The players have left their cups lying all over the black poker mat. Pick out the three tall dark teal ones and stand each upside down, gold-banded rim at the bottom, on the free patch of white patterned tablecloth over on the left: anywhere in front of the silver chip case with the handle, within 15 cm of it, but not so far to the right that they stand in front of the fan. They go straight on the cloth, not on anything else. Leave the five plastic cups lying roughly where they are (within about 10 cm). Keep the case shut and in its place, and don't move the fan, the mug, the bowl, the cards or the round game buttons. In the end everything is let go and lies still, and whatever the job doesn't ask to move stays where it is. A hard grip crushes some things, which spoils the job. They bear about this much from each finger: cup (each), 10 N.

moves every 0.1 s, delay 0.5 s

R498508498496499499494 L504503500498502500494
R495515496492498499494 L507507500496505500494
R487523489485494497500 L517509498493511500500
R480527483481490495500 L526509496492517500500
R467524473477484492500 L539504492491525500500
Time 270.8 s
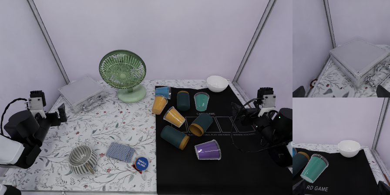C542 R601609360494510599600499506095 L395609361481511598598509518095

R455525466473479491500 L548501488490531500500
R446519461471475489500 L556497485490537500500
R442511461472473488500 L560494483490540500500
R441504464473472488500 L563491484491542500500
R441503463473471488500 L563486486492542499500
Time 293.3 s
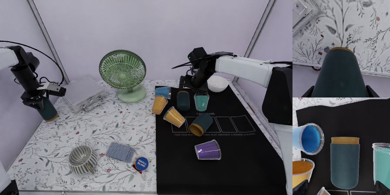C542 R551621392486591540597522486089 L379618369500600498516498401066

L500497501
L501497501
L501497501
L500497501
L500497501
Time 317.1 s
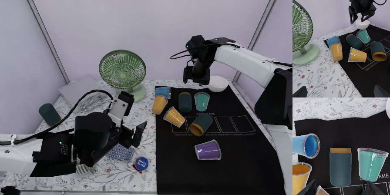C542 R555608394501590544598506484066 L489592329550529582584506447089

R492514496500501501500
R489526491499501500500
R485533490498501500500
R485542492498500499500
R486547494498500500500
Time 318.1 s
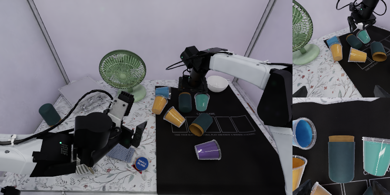C542 R551619387503592539599503483080 L489592329550529582584506447089

R506553509496500497500
R506541507496500498500
R505532506497500498500
R505524505
R505522505
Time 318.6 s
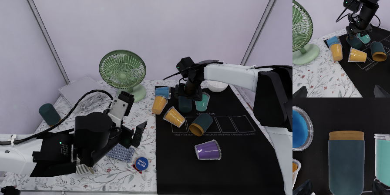C542 R549630389503592539599504484080 L489592329550529582584506447089

R505522505
R505522505
R505522505
R505522505
R505520504
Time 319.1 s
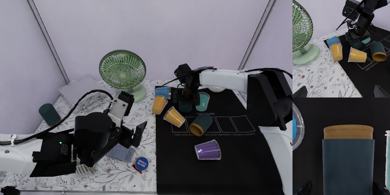C542 R549637389504593537599503484080 L489592329550529582584506447089

R503511504
R500500504
R498493504
R497492503
R498495500
R499496499
R499496499
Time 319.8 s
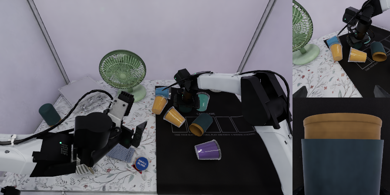C542 R550645389506594534599500483080 L489592329550529582584506447089

R499496499
R499496499
R499496499
R500496499
R500496500
R500496500
R500496499
R500497499
R500497499
R500497499
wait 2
R500502498
R500503498
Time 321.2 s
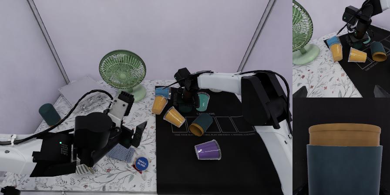C542 R550644390505593536599501484081 L489592329550529582584506447089

R500503498
R500503498499500500484
R500502499499500500484
R501502499499500500489
R501502499
R500502499
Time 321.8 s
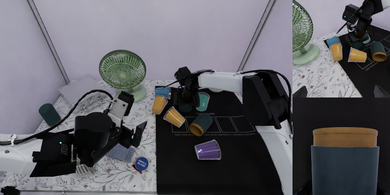C542 R550642391505593536599501484081 L489592329550529582584506447089

R500502499
R500502499
R500502499
R500502499
R500502499
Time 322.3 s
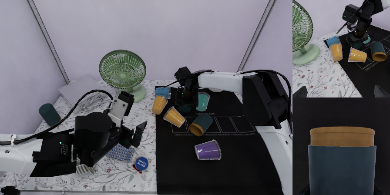C542 R550642391505593536599501484067 L489592329550529582584506447089

R500502499
R500502499
R500502499
R500502499
R500502499
R500502499
hold
R501502499
R501502499
R501502499
R500502499
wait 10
R501501499
R501501498
R501498498
R501496498
R501494498
R501491498
R500490499
R500488501
R500488501
R500488502
R499489504
R498489505
R498489505
R498489505
R499489506503501501500
R498489507504500501500
R498490508504500501500
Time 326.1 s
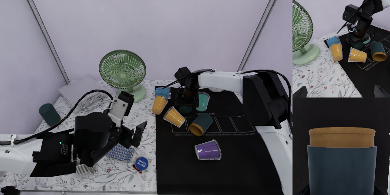C542 R550642389505594533599500484067 L489592329550529582584506447089

R497491507504500501500
R498491507504500501500
R498493506503501501500
R499494505503501501500
R499494505503500501500
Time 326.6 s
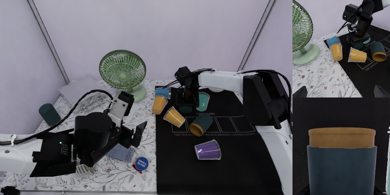C542 R551642388506594532599500484067 L489592329550529582584506447089

R500496504
R500497502
R500498501
hold
R502503498
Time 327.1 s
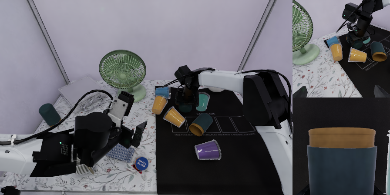C542 R550641390505594534599501484067 L489592329550529582584506447089

R502504497
R502504497
R502504497
R502504497
R501503498
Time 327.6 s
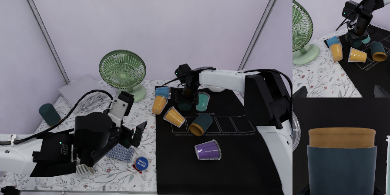C542 R549639391504593536599502484067 L489592329550529582584506447089

R501501499
hold
hold
R501500497499500499500 L500505498498501502500
R502500496498500499500 L500510495496503504500
R503494494497500498500 L497519489492507507500
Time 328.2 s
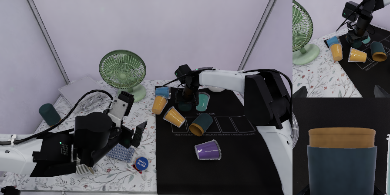C542 R550640390504593536599502484067 L489592329550529582584506447089

R505489492496501498500 L495526483487512510500
R506476489495501497500 L490530476482516511500
R505462489496501498500 L485532472479518512500
R502446491500504499500 L482531475479517512500
R500437491502507500500 L481532476480515512500
R496440482503513501500 L484529482484511510500
R490449472503518501500 L487523486487508508500
R482467452500523501500 L491517490491506505500
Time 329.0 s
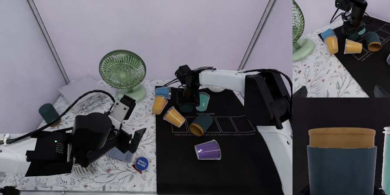C542 R551639388506595532599499484067 L488596325554539574579507439089

R476479440499527501500 L494513493494504504500
R475493428497530500500 L496509494496503502500
R477502421495533498500 L496508495497502502500
R477505422495533498500 L496507496497502502500
R476505425497533498500 L496507496497501502500
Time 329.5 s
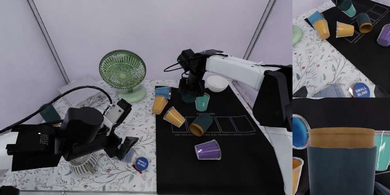C542 R550618385508593536596502473067 L483602320559555559570502429089

R477510433498529499500 L496507497497501502500
R478514440499526500500 L497506498
R482524452500520500500 L498504498
R486533462500515500500 L498503499
R494543473500510498500 L499502499
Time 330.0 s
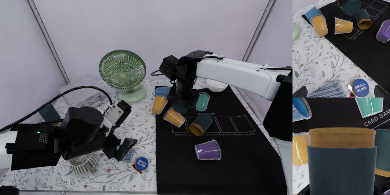C542 R536613360514594532585505447067 L482603320559557557569501428089

R497549482501506498500
R501548489501504498500
R502546492500502497500
R502539494500501497500
R502535495500500496500
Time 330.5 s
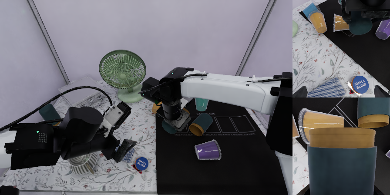C542 R526620340519595526571505430067 L482604319559559555568501427089

R503532494499500495500
R504529494498500494500
R505525493497500493500
R506523492497500493500
R508522491497500492500
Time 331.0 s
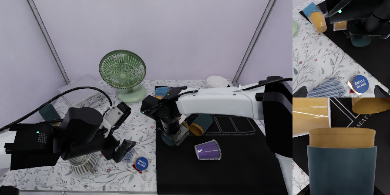C542 R526634336519595526568506427067 L481604319558560555568501427089

R508520491497500492500
R508519492497500492500
R507518492497500492500
R507518492497500492500
R507517492497500493500
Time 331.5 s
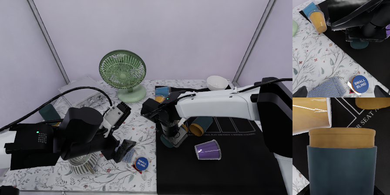C542 R525637337518595527568508427067 L481604319558560555568501427089

R506510494497500495500
R505501497499500497500
R504498498
R503499499
hold
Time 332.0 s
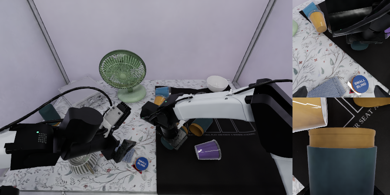C542 R526641336521594526568505427067 L481604319558560555568501427089

hold
hold
hold
R499499501500500501523
R499499501500500501523
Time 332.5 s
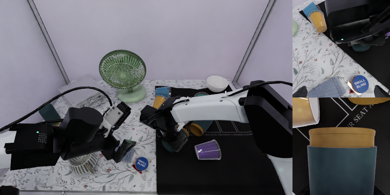C542 R527642334524594525568501427067 L481604319558560555568501427089

R499499500500500501516
hold
hold
hold
R500499499499500500500
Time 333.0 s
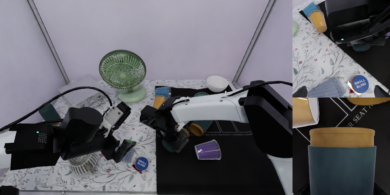C542 R528642334525594525568501427080 L481604319558560555568501427089

R502498499
R503492496498500499500
R504487494498500497500
R505473492497500496500
R504460492497500497500
R501445500501499500500
R502436506504498502500
R511433518508497503500 L501499501501500499500
R520434529512496504500 L501498501
R538445539515496502500 L508499504502499497500
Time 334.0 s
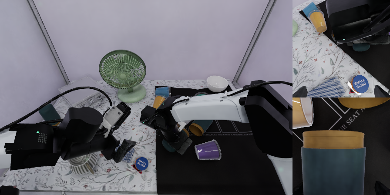C542 R529640333528593522568497427088 L481604319558560555568501427089

R552454547517497501500 L514500505502499496500
R565466549517497498500 L527508508502499496500
R567472550518496498500 L536513509502499496500
R563476547517496498500 L550522510502499496500
R559477544517497499500 L561523511503499496500
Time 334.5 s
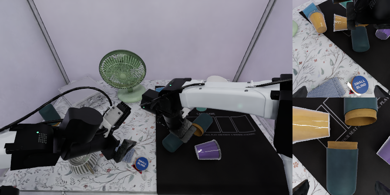C542 R531621337524593529570504429088 L482604319559559555568500427089

R547479537515498499500 L568520514503498495500
R539483531513499499500 L569518515504498494500
R524487522510499499500 L559512514504498494500
R515491516507499500500 L550508512504498495500
R506493511506499500500 L536498510503498495500
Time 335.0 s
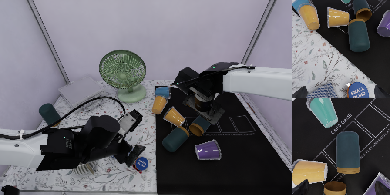C542 R558611350527587542570512429088 L491616320558562553567501426089

R503493509505499501500 L528491508503498495500
R501493507505499501500 L518487506503498495500
R501493507505499501500 L513486505503498496500
R501493507505500501500 L510487504503498497500
R501493507505500501500 L509488504503498497500
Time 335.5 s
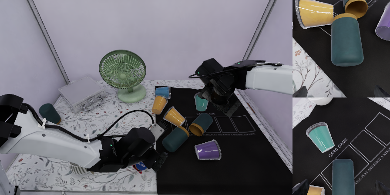C542 R571608357529582549569517430089 L511631323557563552566502425089

R501493507504500501500 L510488504503498497500
R502495505503500501500 L510488503503498497500
R501497503 L508489503502498497500
L505492502
L501497502
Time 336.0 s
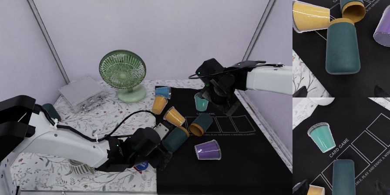C542 R571607358529582550570518431089 L514632324558562553567501425089

hold
hold
hold
hold
hold
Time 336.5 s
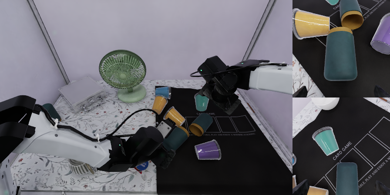C542 R571605360528580553570521431089 L517629325559559555568501427089

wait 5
L501501500
L502501501
L506506504500501500500
L509512507
L513520511
L517524515
L519522519
L519520522501500498500
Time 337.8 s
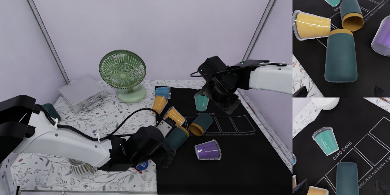C542 R571605360528580553570521431089 L517628325559559556568500427089

L516513520501501498492
L514508517501501498492
L510502512501502498494
L507499509
L504499506
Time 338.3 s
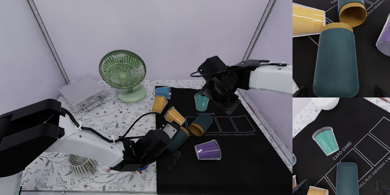C542 R571605360528580553570521431089 L522637328557561555569501427089

L502499505
L501499504
L501499504
L501498505
L501499504
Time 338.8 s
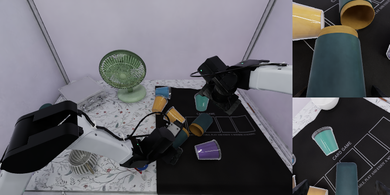C542 R572606359528580553570521431089 L526641332557560555569501428081

L500500503
hold
hold
hold
hold
hold
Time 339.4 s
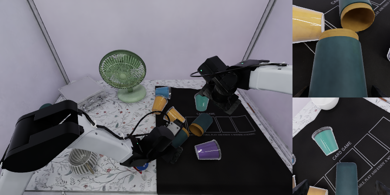C542 R572606359528580553570521431089 L527641333558560555568500427081

L499501499500499501484
L499501499500499501484
L499501499500499500490
hold
hold
hold
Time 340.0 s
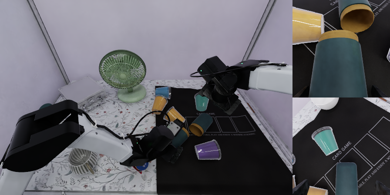C542 R572606359528580553570521431089 L527641334559559555568500427078

hold
hold
hold
L498501501
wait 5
L500501500500500501506
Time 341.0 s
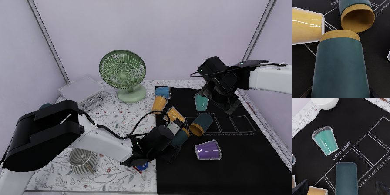C542 R572606359528580553570521431089 L527641334559559555568501427066

L500501500500501501506
L500501500500501501505
hold
hold
hold
L500501499500501500492
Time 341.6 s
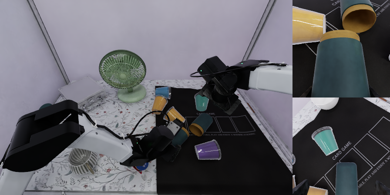C542 R572606359528580553570521431089 L527641334558559556569501427070

L500501499499501500492
L500500499499501500495
L501500498
L501500498
L501500498
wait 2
